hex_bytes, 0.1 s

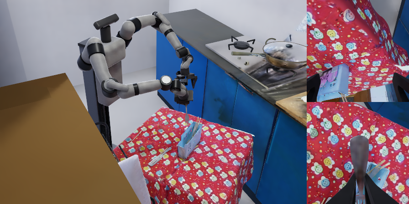R 186 1036 1501, 22 88 42, 97 -17 -16, 11. L 218 1094 1760, 13 93 -34, 93 0 36, 89. Camera 1278, 0 56 83, 100 0 0

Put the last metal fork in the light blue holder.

78E8BD7AC7CC83D93EFFF800800800800800800029
